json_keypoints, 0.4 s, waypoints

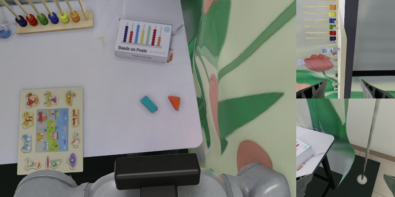R 350 -387 315, 73 34 -59, 40 -91 -2, 78. L 30 291 2, 96 26 -8, -7 -2 -100, 40. Camera 87 12 996, 20 -1 -98, -6 -100 0
{"right": {"points": [262.3, -427.5, 385.5, 330.3, -341.8, 315.9, 370.2, -431.7, 313.6]}, "left": {"points": [-85.5, 259.8, 11.5, 27.9, 290.1, -27.6, 32.4, 291.2, 32.2]}}

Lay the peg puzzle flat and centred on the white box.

{"left": {"points": [-56.7, 267.5, 2.7, 59.2, 297.9, -19.0, 59.5, 297.9, 22.9]}}
